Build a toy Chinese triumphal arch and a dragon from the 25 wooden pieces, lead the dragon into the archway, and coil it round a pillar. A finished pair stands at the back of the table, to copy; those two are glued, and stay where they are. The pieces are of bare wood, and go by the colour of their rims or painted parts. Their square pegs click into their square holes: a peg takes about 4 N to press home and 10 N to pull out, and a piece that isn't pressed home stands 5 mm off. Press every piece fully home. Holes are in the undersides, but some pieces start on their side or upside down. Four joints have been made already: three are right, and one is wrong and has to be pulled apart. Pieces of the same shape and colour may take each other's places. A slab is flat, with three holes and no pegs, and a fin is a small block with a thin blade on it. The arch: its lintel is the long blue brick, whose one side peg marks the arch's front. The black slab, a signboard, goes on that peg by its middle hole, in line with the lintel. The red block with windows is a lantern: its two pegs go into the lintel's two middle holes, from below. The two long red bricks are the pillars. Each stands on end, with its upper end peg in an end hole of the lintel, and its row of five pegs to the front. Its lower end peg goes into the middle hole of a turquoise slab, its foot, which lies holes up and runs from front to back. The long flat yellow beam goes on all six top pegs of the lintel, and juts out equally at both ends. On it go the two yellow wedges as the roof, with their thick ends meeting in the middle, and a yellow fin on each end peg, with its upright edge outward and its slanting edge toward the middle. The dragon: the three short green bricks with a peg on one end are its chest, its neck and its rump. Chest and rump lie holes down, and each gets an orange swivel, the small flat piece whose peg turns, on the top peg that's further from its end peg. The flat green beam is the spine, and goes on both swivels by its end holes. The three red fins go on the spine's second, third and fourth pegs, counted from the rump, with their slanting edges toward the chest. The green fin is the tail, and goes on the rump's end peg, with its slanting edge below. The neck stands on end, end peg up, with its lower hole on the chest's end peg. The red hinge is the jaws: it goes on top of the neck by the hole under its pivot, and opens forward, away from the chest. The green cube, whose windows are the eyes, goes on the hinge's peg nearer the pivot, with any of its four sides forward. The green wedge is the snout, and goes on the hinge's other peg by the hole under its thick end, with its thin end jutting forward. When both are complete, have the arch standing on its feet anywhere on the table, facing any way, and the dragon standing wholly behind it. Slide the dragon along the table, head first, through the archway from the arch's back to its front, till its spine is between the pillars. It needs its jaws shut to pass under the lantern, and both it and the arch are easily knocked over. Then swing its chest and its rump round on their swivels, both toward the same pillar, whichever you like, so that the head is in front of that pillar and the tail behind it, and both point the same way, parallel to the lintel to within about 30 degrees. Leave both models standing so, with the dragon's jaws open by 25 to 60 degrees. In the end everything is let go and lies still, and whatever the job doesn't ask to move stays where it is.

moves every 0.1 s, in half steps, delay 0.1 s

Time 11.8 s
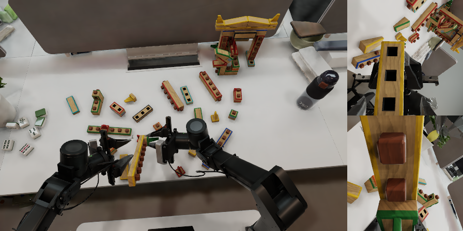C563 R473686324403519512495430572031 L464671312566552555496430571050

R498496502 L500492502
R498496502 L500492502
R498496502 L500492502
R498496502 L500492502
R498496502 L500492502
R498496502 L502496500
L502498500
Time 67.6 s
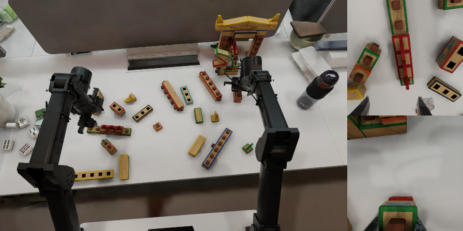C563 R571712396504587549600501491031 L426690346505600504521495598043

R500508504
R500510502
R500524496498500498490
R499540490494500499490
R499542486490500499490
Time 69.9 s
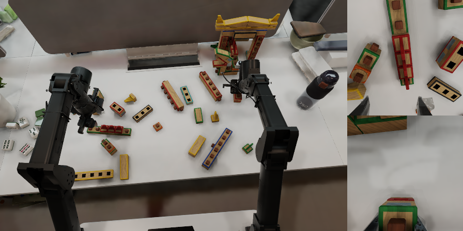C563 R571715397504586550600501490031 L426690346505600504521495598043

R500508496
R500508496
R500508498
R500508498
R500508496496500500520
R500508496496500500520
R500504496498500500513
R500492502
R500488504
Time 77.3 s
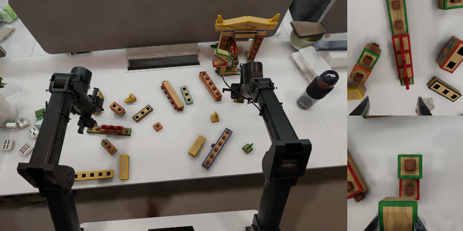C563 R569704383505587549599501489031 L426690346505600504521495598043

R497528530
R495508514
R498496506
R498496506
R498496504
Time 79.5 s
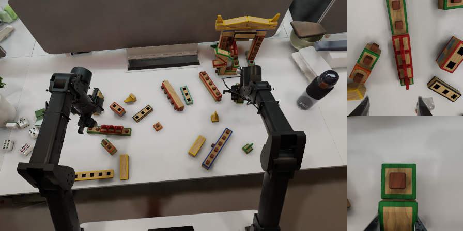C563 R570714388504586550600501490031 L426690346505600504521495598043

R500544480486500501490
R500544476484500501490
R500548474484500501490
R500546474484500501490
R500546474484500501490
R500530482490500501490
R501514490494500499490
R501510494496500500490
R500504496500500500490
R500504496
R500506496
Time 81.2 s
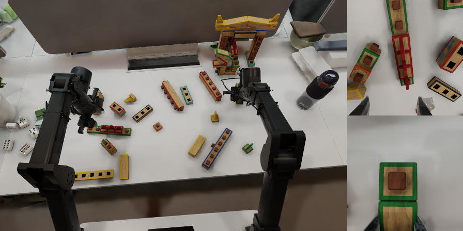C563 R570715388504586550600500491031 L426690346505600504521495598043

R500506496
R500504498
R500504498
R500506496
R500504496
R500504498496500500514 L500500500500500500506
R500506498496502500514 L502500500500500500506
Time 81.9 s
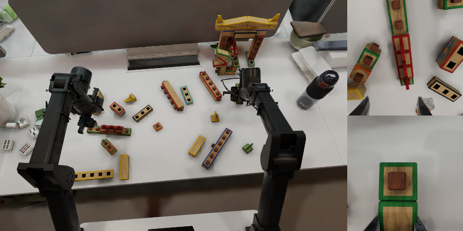C563 R570715388504586550600500491034 L426690346505600504521495598046

R500504496498502500510
hold
R500496502
R500490504
R500468496 L512506503502516500500
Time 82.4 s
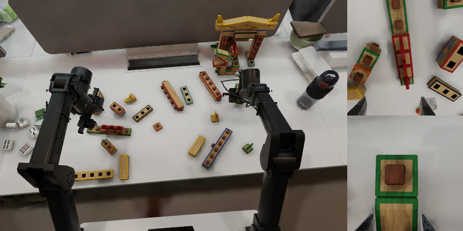C563 R570717387504587548600500491044 L426690346505600504521495598049

R499446486 L524510504504534500500
R503408468502498500500 L547518508508564501500
R506384458 L565522512512586501500
R508384456502496500500 L577524515516602503500
R510396459502494500500 L577526515518606504500
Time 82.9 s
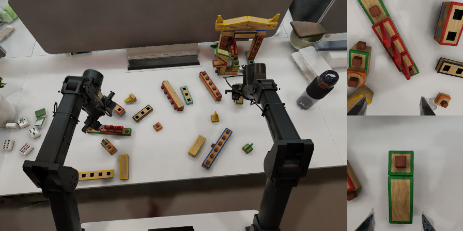C563 R570701381504587549600501492044 L435694347506600505559492580049

R508442473 L577526517520608504500
R503476486 L577526517520608504500
R500496496 L577526517520608504500
R500496498 L577530517520610504500
R500494500 L577536515520610506500
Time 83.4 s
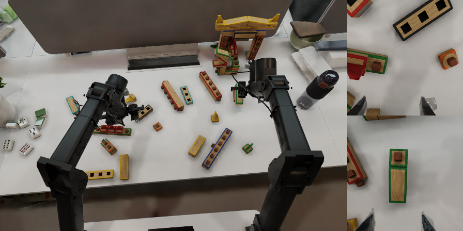C563 R572691377503587550600501493044 L454700349511599512599488508049

R500494500 L577534515522608506500
R500494500 L579534515524608506500
R500494500 L581536515524608506500
R500494500 L567542516520586504500
R500494500 L553548516516564501500
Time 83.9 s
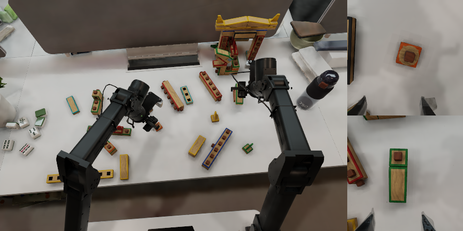C563 R572691377503587550600501493044 L472709351518597514572497431049

R500494500 L529530514510534501500
R500494500 L513516509506514499500
R500494500 L506502504
R500494500 L504500504
R500496500 L504494504
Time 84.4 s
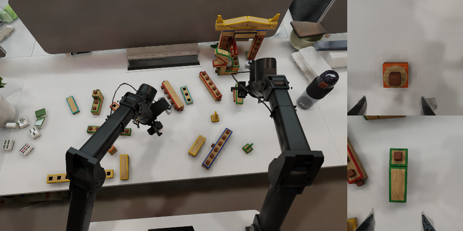C563 R572691377503587550600501494044 L476715352520597514556501417049

L504494504
L504494504
L504494504
L504494504
L504494504
L502496504
L502496502
hold
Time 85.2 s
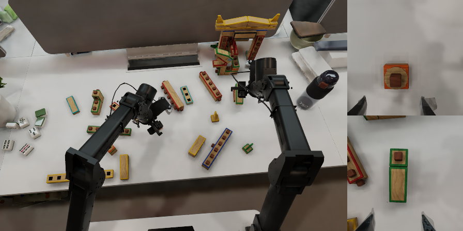C563 R572691377503587550600501494044 L477714353521597515556501417049

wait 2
L506522504
L511544507
L513560509
L513566509
L510544505
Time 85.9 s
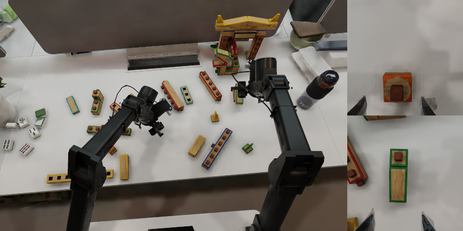C563 R572691377503587550600501494044 L478722354521596516556501417049

L506520502
L504508500
L502510500
L502510500
L502508500
L502510498
L500510498
L500510500
L500508498
L502508498
L502508498
L502508498
L500508498498498502470
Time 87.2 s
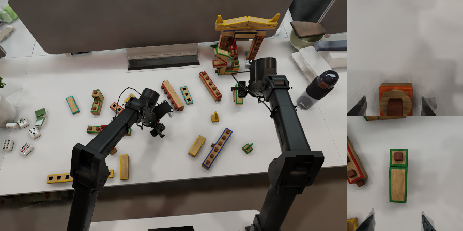C563 R572691377503587550600501494044 L479724355521596516555502417049

L500508498498498502471
L500508498498498502483
L498508498498498502490
L498508498498500502490
L498508498498500502490
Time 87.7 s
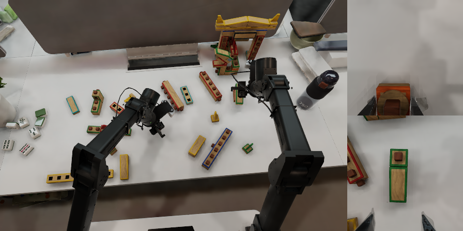C563 R572691377503587550600501494044 L479724355521596516556501417031

L486484503498494502490
L471460506498490502490
L428446518498474500490
L389442527498460500490
L364450537500450502490
L360462536500450502490
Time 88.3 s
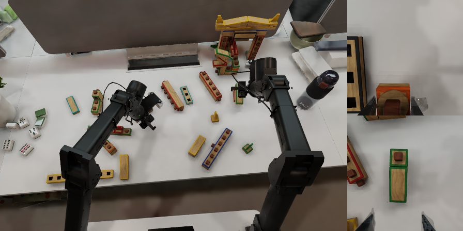C563 R572691377503587550600501494044 L465714359519596519569500428030

L363470535500450502490
L361472534500448500490
L360474536500448500490
L363480535500448502490
L365500533498448502490
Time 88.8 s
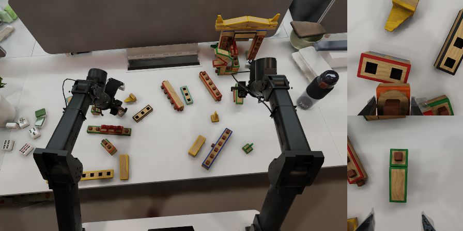C563 R572691377503587550600501494044 L429705370509596528594501466030

L367514529496450500490
L402530520496462500490
L439540511496476502490
L479528506498490502490
L496514504
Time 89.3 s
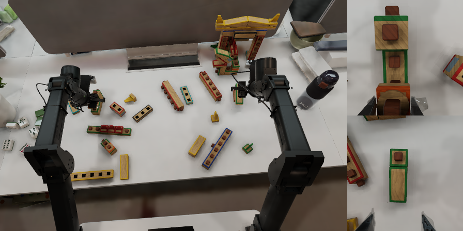C563 R572691377503587550600501494044 L409710374502596527600500491030

L498506502
L498506502
L498506502
L498506502
L498506500
L498506500
L498506500
L498504502
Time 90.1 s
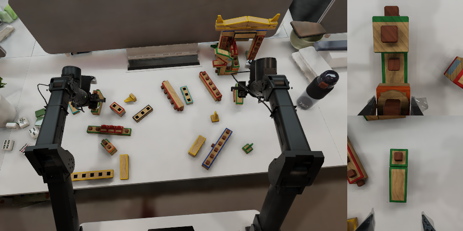C563 R572691377503587550600501494044 L409710374502596527600500491030

L498504502
L498504500
L498508498
L498508500
L498504502
hold
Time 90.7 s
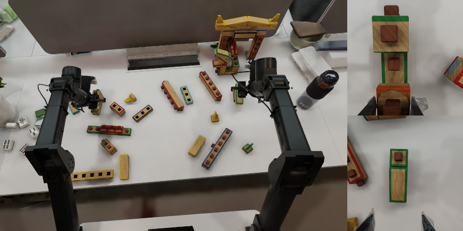C563 R572691377503587550600501494044 L409710374502596527600500491030

L498506500
L498506498
L498506500
L498512498
L496516498
L496518500
L496508504
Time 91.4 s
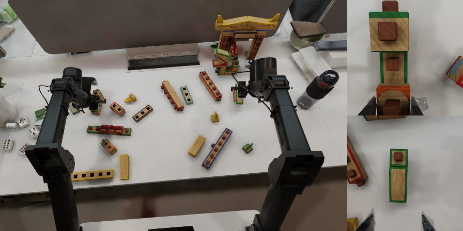C563 R572691377503587550600501494044 L409712374502596526600500491030

L496508502
L496508502
L498512500
L498512500
L496520496498498502490
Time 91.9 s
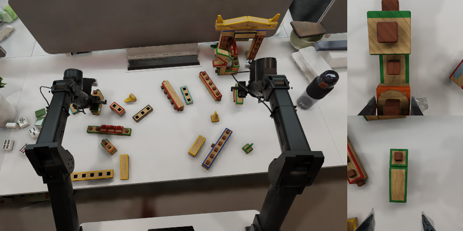C563 R572691377503587550600501494044 L408714374502596527600501491030

L497526494494498501490
L497536490492498501490
L497544486488498501490
L497540486490498501490
L497534486490498501490
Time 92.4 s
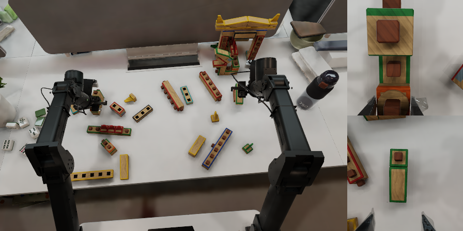C563 R572691377503587550600501494044 L408716374502596527600501491031

L499520492494498501490
L498506498500498502490
L498508498
L498510498
L498510498
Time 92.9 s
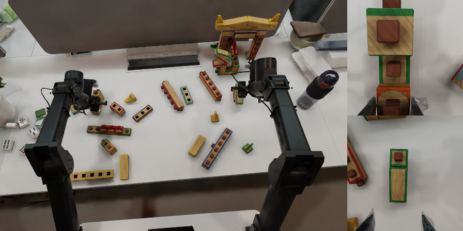C563 R572691377503587550600501494044 L408716374502596528600501491031

L498510498
L498510498
L498510498
L498510498
L498508498
L498508498
L498508498
L498508498
L498508498
L498508498
L498508498498500500520
L498508498498500500520
L498506498498500500513
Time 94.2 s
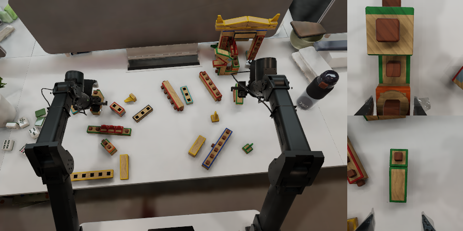C563 R572691377503587550600501494044 L408717374501596527600501492041

hold
hold
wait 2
L497472490500502502500
L498446478498506504500
L495446441495528510500
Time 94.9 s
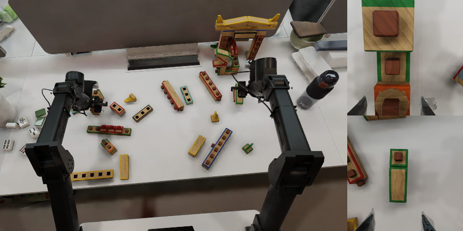C563 R572691377503587550600501494044 L408715372501597524600501491048

L494456409495548516500
L492478385490566519500
L490490379490574519500
L491492371490582519500
L491492367491586517500
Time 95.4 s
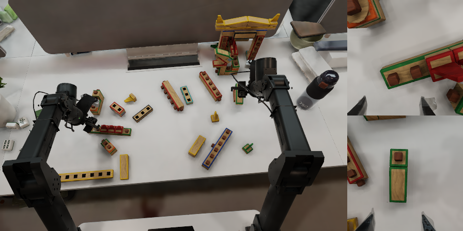C563 R572691377503587550600501494044 L408710347500599516587507451048

L491494367489588515500
L491496365487588513500
L492498361487590509500
L494500359485590507500
L495516389488572505500
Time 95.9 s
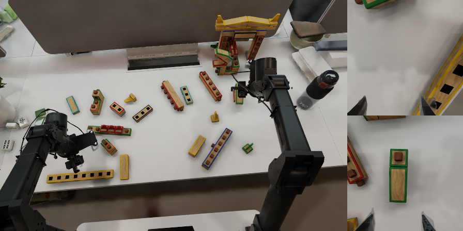C563 R572691377503587550600501494044 L406708314499600506537506407048

L499532420490554503500
L497526462494530501500
L499508490498514500500
hold
hold
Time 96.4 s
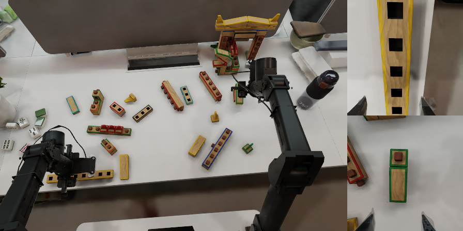C563 R572691377503587550600501494044 L405712300499600501508501400048

hold
L500524498
L502548500
L502562500
L502558504
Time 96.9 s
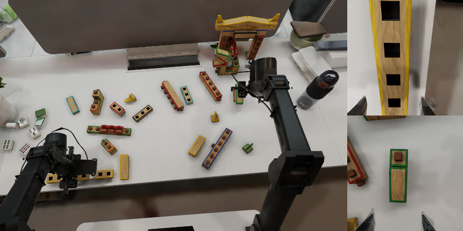C563 R572691377503587550600501494044 L405718300499600500508500400048

L502534504
L502512502
L504502500
L504502498
L504502498
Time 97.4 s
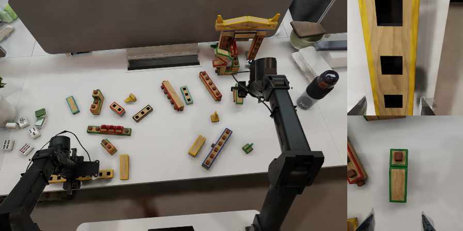C563 R572691377503587550600501494044 L405723300499600501508501400048

L502502498
L502502498
L502502498
L502502498
L504502498
L502502498
L502502498
L502502498
L502502498500500500471
L502502498500500500471
L502502498500500500483
L502500498500500500489
L502500500500500500489
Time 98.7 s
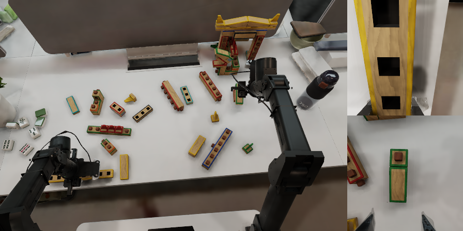C563 R572691377503587550600501494044 L405723300499600501508501400032

L502500500500500500489
L502484500
L502470500
L500474500
L500490498
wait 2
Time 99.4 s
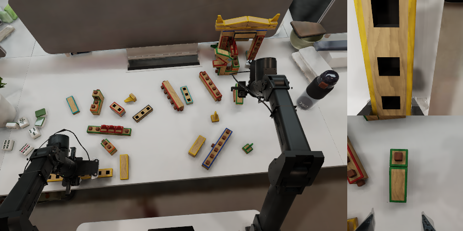C563 R572691377503587550600501494044 L405720300499600501508501400032

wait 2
L500508498
L500520498
L500518500
L500514504
L500508504
L500506502
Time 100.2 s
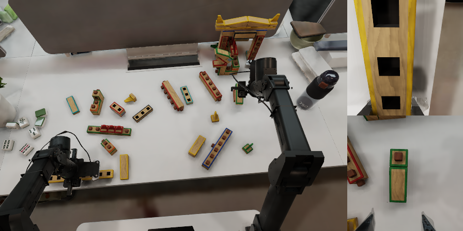C563 R572691377503587550600501494044 L405723300499600501508501400032

hold
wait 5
R485494485504490502506 L510472503504500498490
R472488472508478503506 L518442504508500497490
R439472441520450506500 L555410515530498482490
R413462416529428508500 L589400520547496470490
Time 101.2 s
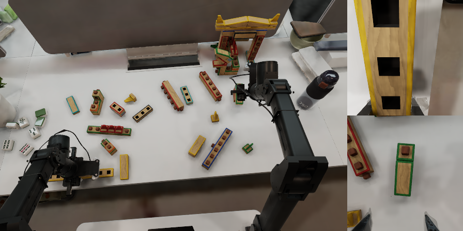C563 R568689370494584553600503507050 L409715301502600509508509401032

R392452403539414509500 L620406526556498455490
R388450400546408508500 L632418531559502445490
R386454396550408506500 L639428538558508437490
R386454394554408507500 L643430542558516431490
R387452390558410507500 L635434541550524432490
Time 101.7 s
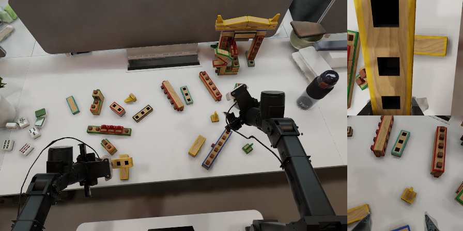C563 R543678344448562559572495569050 L439698307541577548516546413032

R387452388562410507500 L629432539546528436490
R389452386566412508500 L617434536541532443490
R391452384567414510500 L610438531537534447490
R391452382569418514500 L600442526532538453490
R392452380571420516500 L596444522528540456490
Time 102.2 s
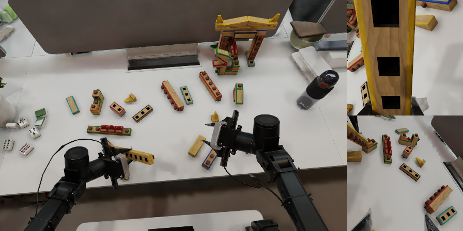C563 R520667320414535537522459589050 L463689313576541550519559422031

R405476410557440513500 L595452520527542460490
R419498439543458512500 L593460518527544462490
R454510474522480506500 L589470518527544464490
R482506496508494503500 L585478515527546468490
R498504504 L565486510522536476490
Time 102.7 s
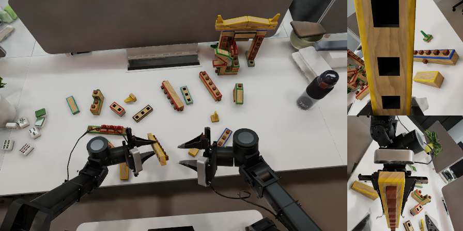C563 R501663303402518511495430572050 L485687318596511524511565425031

R500508504 L548492504520528482490
R500508504 L524488502513514489490
R500508502 L508484501508506495490
R500508502 L502482500506502497490
R500508502 L502486500
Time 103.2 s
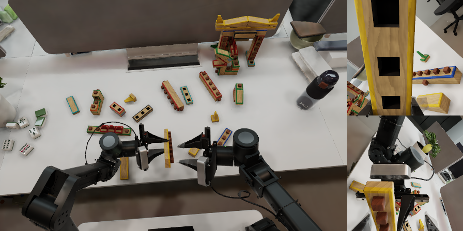C563 R501663304402518511495430571050 L493688319600501509506570429031

R498508502 L500488502
R498508502 L500488502
R500506504 L502488502
R500506504 L502488502
R500506502 L500488502
R500504502 L500488502
R500504502 L500488502
R500504500 L500488502
R498506500 L500490502
R498506500 L500490502
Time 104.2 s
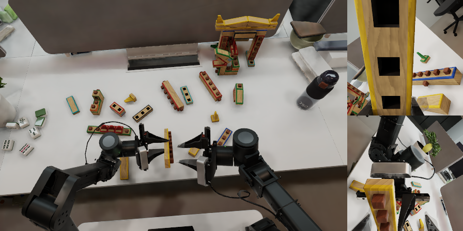C563 R501663304402518511495430571050 L493687319600500509506571429032

R500504502 L500492502
R500504502 L500494502
R500504502 L500494502
R500504502 L500494502
R500504502 L500494502
R500504502 L500496500
R500504502
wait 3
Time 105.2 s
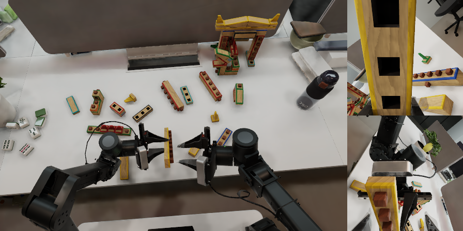C563 R501664304402518511495431572050 L493686319600500509506571430032

hold
R486514501
R474526504
R465534507
R463534511
R465530509
R469526509
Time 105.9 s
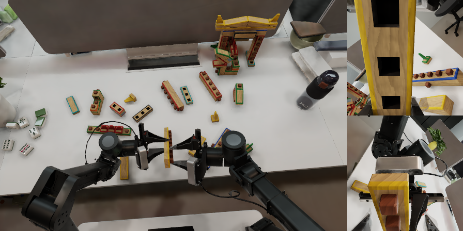C563 R495671305402519510495432573050 L493686319600499509506571430032

R481512506
R494504505
hold
hold
hold
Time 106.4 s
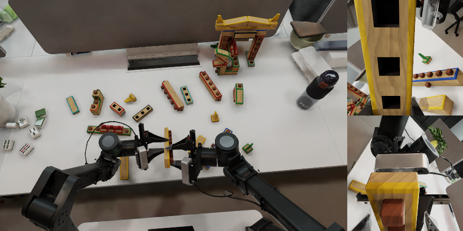C563 R492674306402518511495431572050 L493686319600499509506571430032

R500500500502502498470
R500500500502500498470
R500500500502500500483
R500500500502500500489
R500498500502500500489
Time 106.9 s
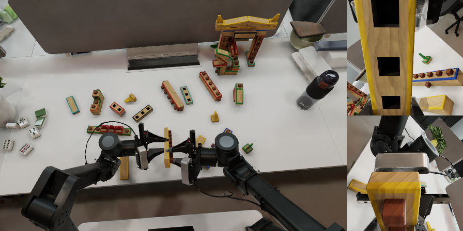C563 R492674306402519511495431572032 L493686319600499509506571430032

R500498500502500500489
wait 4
L500500500500500500514
L500500500500500500514
L500500500500500500510
hold
hold
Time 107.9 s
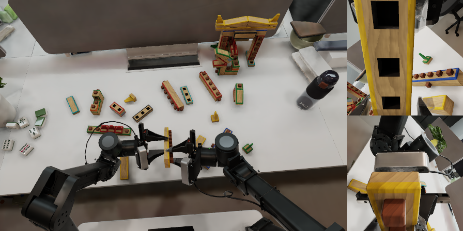C563 R492674306402519512495431572032 L493686319600499509507571430044

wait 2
R512484501490506497490 L470502503496496502500
R522468502480514494490 L439502505492494501500
R546452506460526493490 L405492536473472506500
R563448509445538489490 L388480563455452508500
R581462511429550490490 L395478575449444508500
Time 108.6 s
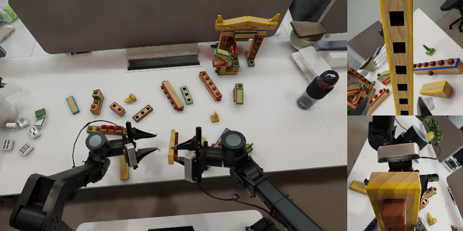C563 R497666306405523519502441581032 L480683323598502520513566426044

R594478510417558489490 L412492571447448508500
R604504509410566492490 L450502542463468505500
R606520507408570496490 L479508516482486502500
R606536507410574500490 L496510504492496499500
R606542507411576505490 L498504504
